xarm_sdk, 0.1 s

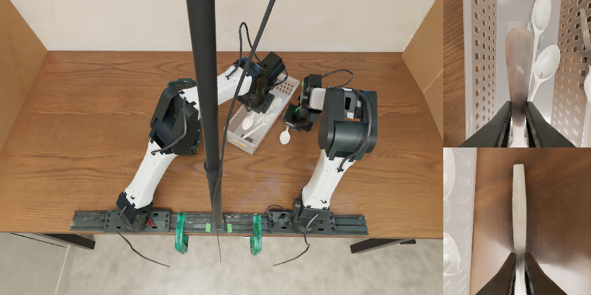R 361 -256 16, 26 17 -95, -37 -90 -25, 9. L 375 -126 106, 30 -17 -94, -53 -85 -1, 15. Camera -182 -16 838, 48 1 -88, 1 -100 -1
right.set_servo_cartesian([360.7, -256.4, 15.6, -165.0, -9.9, -24.9])
right.set_gripper_position(86)
left.set_servo_cartesian([375.2, -126.4, 106.5, -179.1, -20.1, -32.0])
left.set_gripper_position(135)

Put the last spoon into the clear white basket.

right.set_servo_cartesian([357.8, -257.2, 11.8, -165.9, -9.0, -25.1])
right.set_gripper_position(0)
left.set_servo_cartesian([374.1, -129.5, 89.0, -179.4, -20.9, -33.4])
left.set_gripper_position(0)
